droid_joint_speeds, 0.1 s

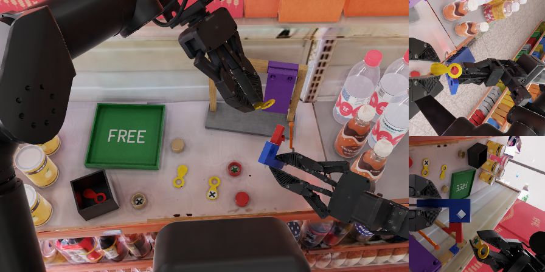R joints 84 -66 -68 -157 -38 -1 13, 316 -108 178, 56 79 -26, 78 -40 48, 14. L joints 40 174 31 -73 109 -14 -89, 397 -53 264, -55 -53 -65, -77 61 17, 21. Camera 1 -2 852, 49 4 -87, 2 -100 -4

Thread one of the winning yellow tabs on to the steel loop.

[0.00, 0.00, 0.00, 0.00, 0.00, 0.00, 0.00, 1.00, -0.01, -0.02, 0.00, -0.05, -0.03, -0.03, 0.04, 0.92]
